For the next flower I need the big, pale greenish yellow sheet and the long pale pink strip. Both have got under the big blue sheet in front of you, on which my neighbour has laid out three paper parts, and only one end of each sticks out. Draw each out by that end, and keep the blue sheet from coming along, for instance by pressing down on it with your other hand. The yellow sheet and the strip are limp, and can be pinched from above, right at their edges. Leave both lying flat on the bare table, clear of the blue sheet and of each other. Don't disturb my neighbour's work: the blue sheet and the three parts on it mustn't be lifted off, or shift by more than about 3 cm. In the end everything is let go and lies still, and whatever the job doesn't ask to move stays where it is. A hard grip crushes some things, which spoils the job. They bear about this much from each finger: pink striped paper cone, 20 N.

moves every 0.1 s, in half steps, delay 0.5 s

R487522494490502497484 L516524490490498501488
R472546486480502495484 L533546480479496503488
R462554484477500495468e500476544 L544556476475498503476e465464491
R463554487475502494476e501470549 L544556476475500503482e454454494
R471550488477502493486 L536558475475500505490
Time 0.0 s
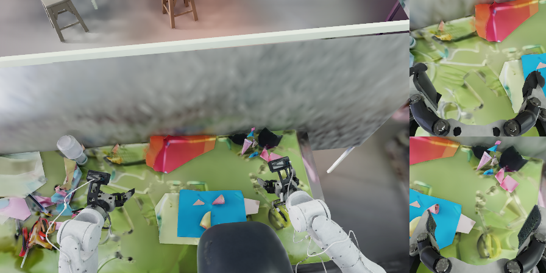C561 R559748348476559578596501529121e624753255 L415746334515558580598499483120e405754220

R469548488479502493476 L540558475475498505482
R467552487478502495478e491472547 L540556477475498505483e471462520
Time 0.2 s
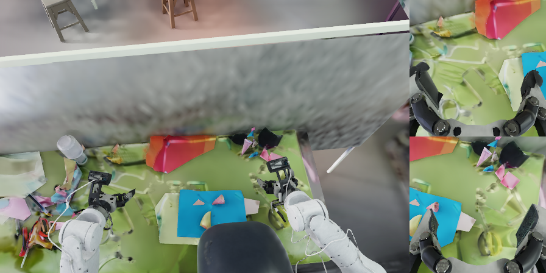C561 R557753346479564573596501527107e624752258 L418751332513564576599498485110e403753220

R469550488478502495486 L540552477475500503489e465454521
R475550490479502491475 L531554478475498505482
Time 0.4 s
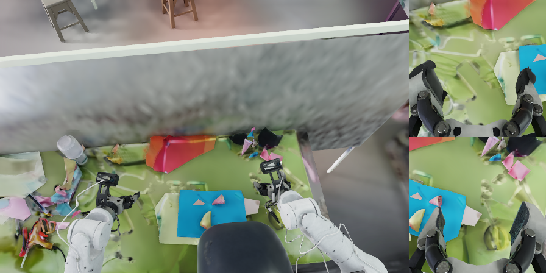C561 R553759344480572567596502526086e623751262 L422756330512570571599497486095e400750220

R469554488477502493477 L535560479475498503483
R471550490479502493486 L535556481477498503490e491482533
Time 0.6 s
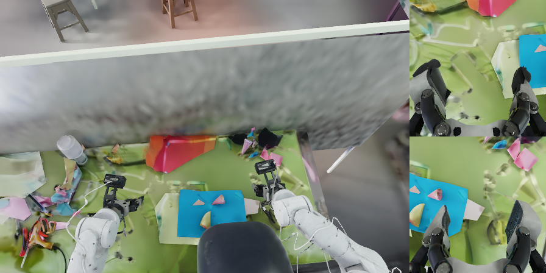C561 R550764343483577561597502525076e622749267 L425762327510576564599497488087e398747221

R473552490479502493475 L535556481477498503482e490478539
R473556488477502493477 L529558480475498505483
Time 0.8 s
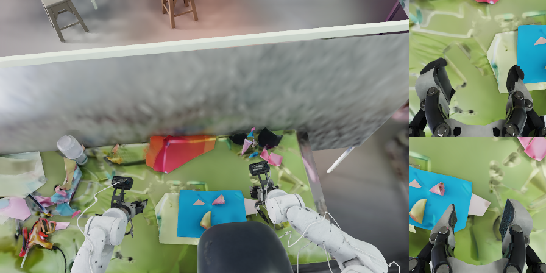C561 R547770342484582555597503524063e621746271 L430767325509581557599497489077e396744223

R475554488477502495486 L531558480475498503489
R477554491477502495480 L533558482478496501485
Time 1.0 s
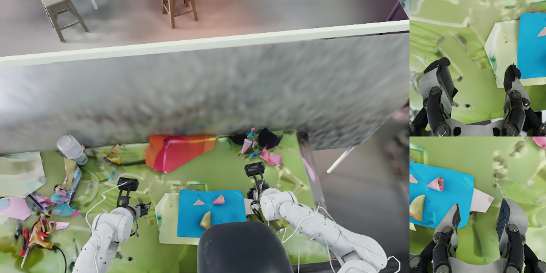C561 R544776340487587548597502523042e619743276 L433773323507586550599497490063e394742226

R477558491477502493482 L531562482476496501487e504488545
R479556491479502493493 L529560484475498503492e501480549
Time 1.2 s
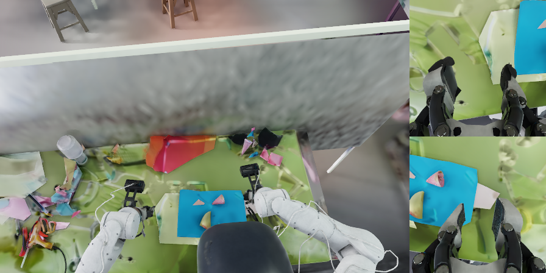C561 R541781339489590541598502522032e617741280 L436778321506590543600497491055e394741230

R481554491478504495500 L518556488477498505500
R485550492478504495500e468492524 L518554490479498503500
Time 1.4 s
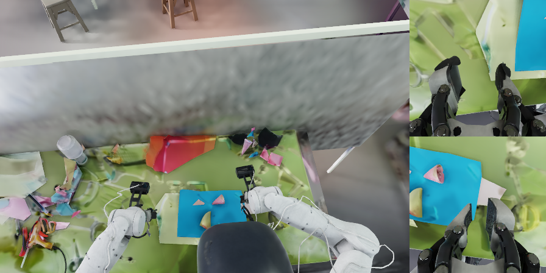C561 R538787338491594533598502521018e614740283 L439784318505594534600498493045e395741234

R489544494482502495500e473486522 L516548490484498502500
R494534501489500494500 L511538492486498502500
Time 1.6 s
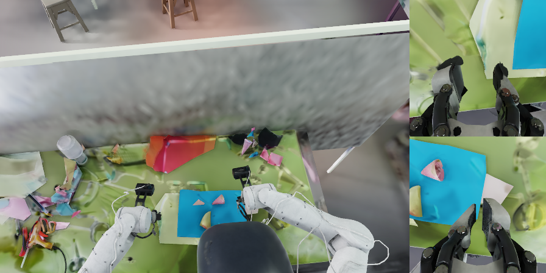C561 R536793337493597525598502520000e610740286 L443791316505596526600496495034e396741238

R496522499492500497500 L507526493490498501500e501484524
R496518497492500497500 L504520499492498501500e499482522
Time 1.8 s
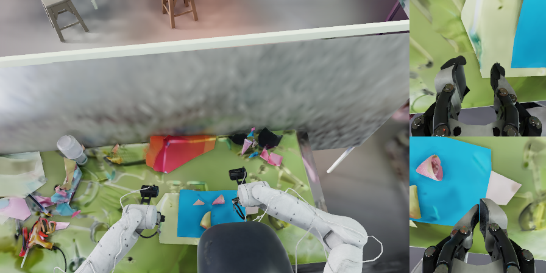C561 R534798336495598518598501519000e607740288 L445796315503598518600498496032e397740243

R498520498492502497500e490482515 L496518499493500503500
R498518498494502499500e492478515 L500518500494500501500
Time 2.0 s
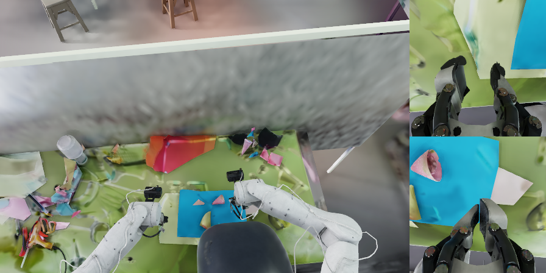C561 R532803335497599510598502518000e604740290 L446801314502599512600498496032e398741246

R503512505496500497500 L504516499494500501500
R502512502 L502514498e497480520
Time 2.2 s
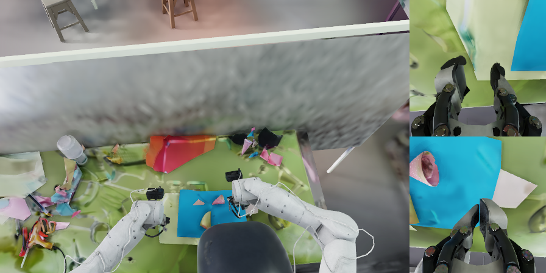C561 R532805335498600508598501518000e602740291 L448804313503600508600498497032e399740248

R498512500496500497500 L502514498496500501500e493474521
R498512498494500499500e490484511 L492512501495498503500
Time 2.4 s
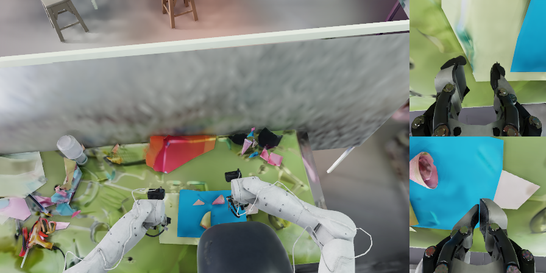C561 R531808334498600504598501517000e601739292 L448806314501600506600499498032e399739250

R498512498e492480513 L498512500496498501500
R503506507 L502508500
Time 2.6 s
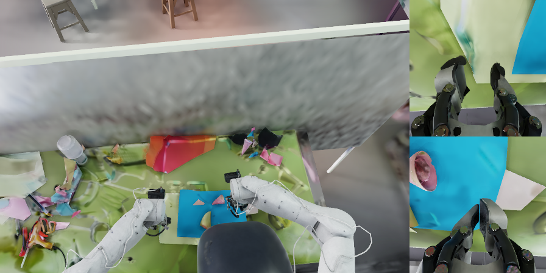C561 R532809335499600503599501517000e600737293 L448807313501600503600499498032e399738251

Le497488508
Le495488507
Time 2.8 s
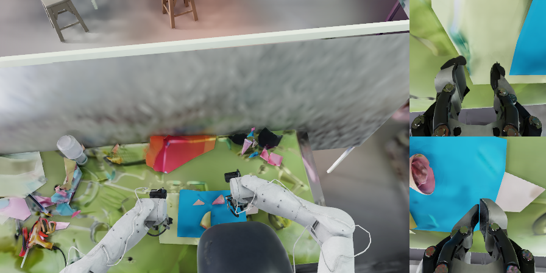C561 R532810335500600502599500517000e599737294 L449809313501600502600499498032e399737253

L494500501
hold
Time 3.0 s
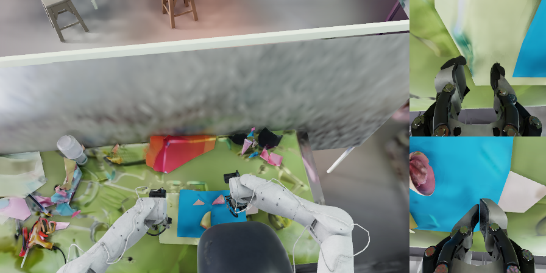C561 R531811334499600500599501517000e599736294 L448810313501600501600499499032e400736254

hold
hold
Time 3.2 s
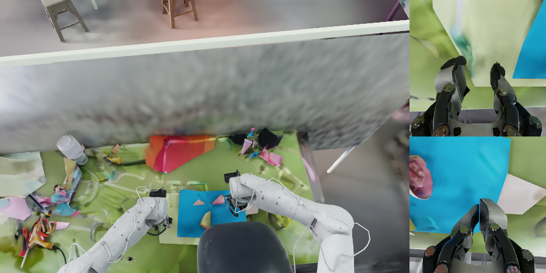C561 R531812334500600500599500517000e599735295 L449810313501600500600499498032e400736254

hold
hold
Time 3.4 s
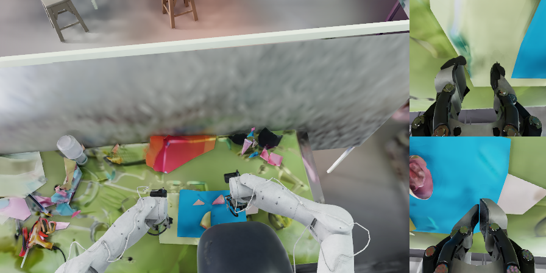C561 R531812334500600500599500517000e599735295 L449810313501600500600499498032e399735255

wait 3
R502508498 L499508496500498500500
R502516498 L499516492500496500500
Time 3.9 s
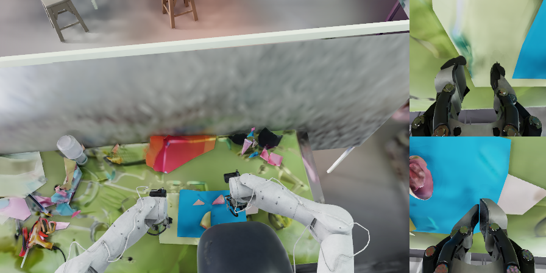C561 R531812334500600500599500517000e599735295 L448810313501600500600499498032e399735255

R503518496 L499518490498496500500
R501512496e495492505 L499514492e495488503
R500512498e495490507 L501512496e495484507
R504512503 L496510501
R502510500 L498510502
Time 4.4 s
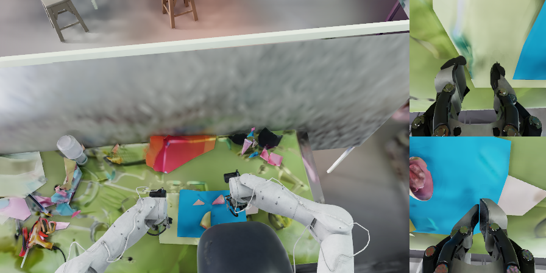C561 R531813335499600500599500517000e599735295 L448812313501600501600499500032e399735254

R500506498 L502506500500498500468
R500504498 L505502497500500500468
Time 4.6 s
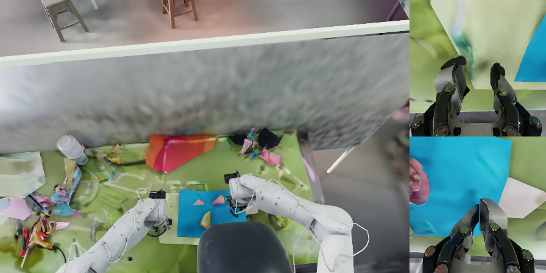C561 R531814334499600500599501517000e598735295 L449813312501600499600499501032e399735254

L504500499500500500481
L504500499500500500493
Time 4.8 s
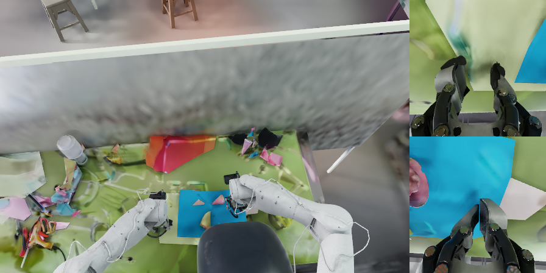C561 R532815334500600500599500517000e598735295 L448814312501600500600499501032e399734255

L502500498500500500493
L504502499500502498493
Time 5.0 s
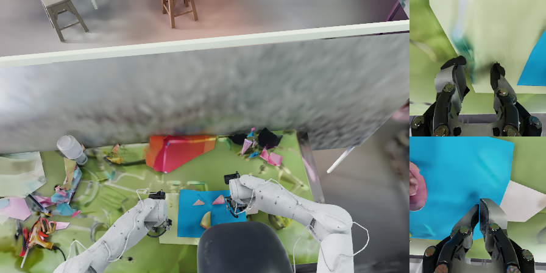C561 R532816334499600500599500517000e598735295 L447815312500600500600500502020e399734255

L504496499
L502490500
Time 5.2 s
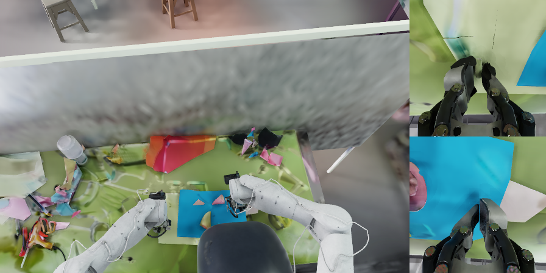C561 R532816334499600500599500517000e598735295 L448815312500600500600500502008e399734255

L500490502e495484507
L498494502e495484507
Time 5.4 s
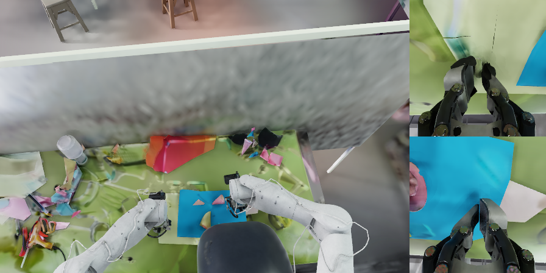C561 R532816334499600500599500517000e598735295 L448815312500600500600500502008e399734255

L496498501
hold
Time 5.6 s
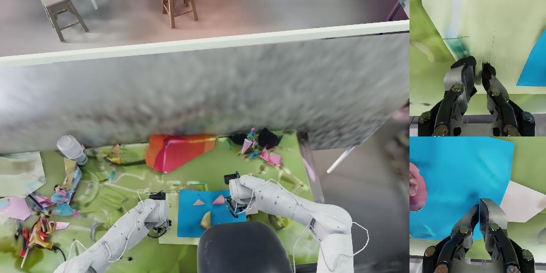C561 R532816334499600500599500517000e598735295 L448815312501600500600499501008e399734255

hold
hold
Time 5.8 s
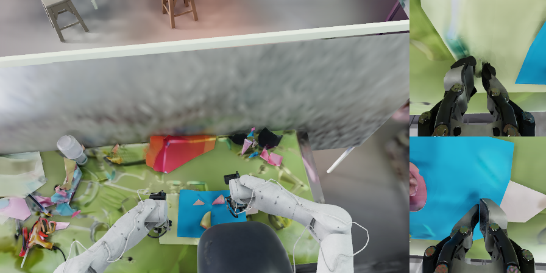C561 R532816334499600500599500517000e598735295 L449814312502600500600498501008e399733255

R500506498 L488500500
R500510498 L476500499
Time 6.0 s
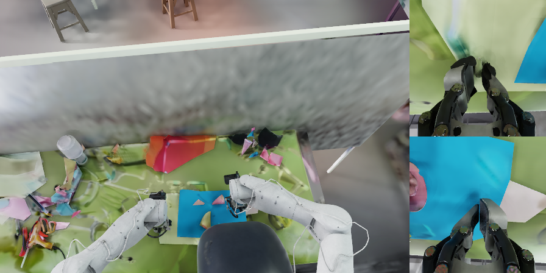C561 R532816334499600500599500517000e598735295 L448814312501600500600499501008e398732256

R500510498 L450498493
R500508498 L435498491
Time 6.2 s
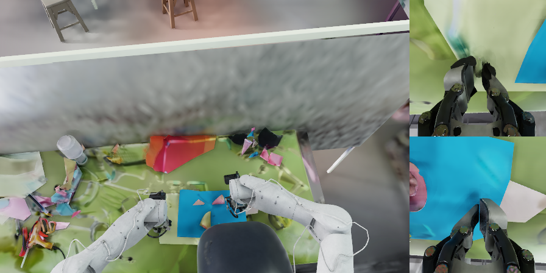C561 R532816334499600500599500517000e598735295 L448814312501600500600499501008e398732256

R500508498 L425500489
R500508498e495492505 L427500490
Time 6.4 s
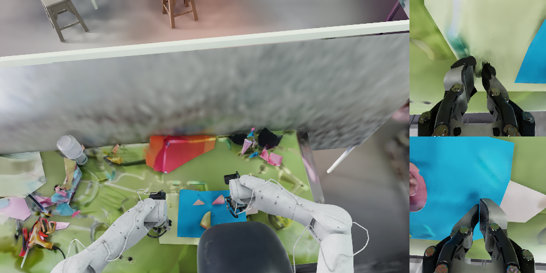C561 R532816334499600500599501517000e598735295 L447814312501600500600499501008e398732255

R500508498e495490507 L425502489
R504508499 L425502489
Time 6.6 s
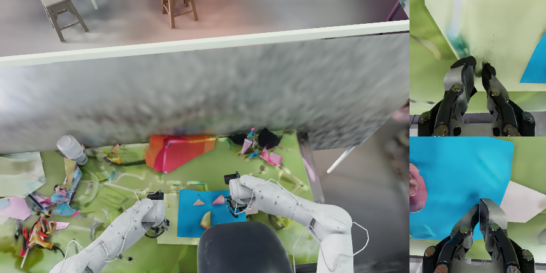C561 R532816334499600500599501517000e598735295 L443814311501600500600499501008e396730253

R504480499 L431502490
R502454498 L437504491
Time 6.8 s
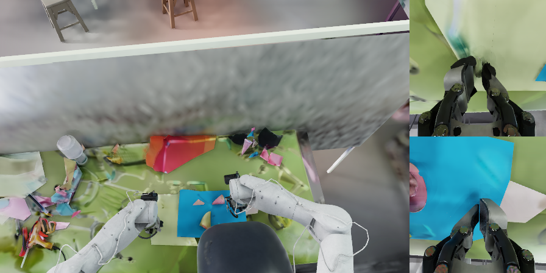C561 R532816334499600500599501517000e598735295 L436813310501600500600499501008e393728250

R530454502500510498514 L449504493
R559468512502522500509 L456504494
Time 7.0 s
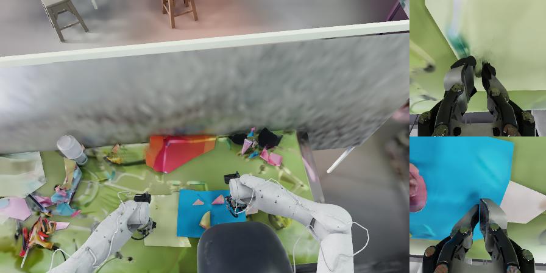C561 R531816335499600500599501516000e598734295 L429813309501600500600499501008e391726246

R551484509502518500506 L474504496
R541492508502514500514 L482502497
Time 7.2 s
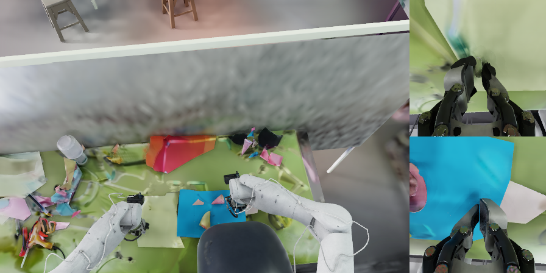C561 R531816334499600500599501517000e598733296 L422814308501600500600499501008e389724243

R540498506502514500515 L486502498
R545500508502516500510 L486502498
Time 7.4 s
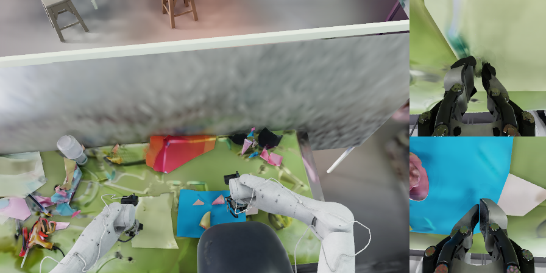C561 R533811333500600499599500515003e601731296 L416814307501600500600499501008e388723242

R531498506502514500500e518430513 L490502499
R523498505502512500509e509414523 L494500499e497490504
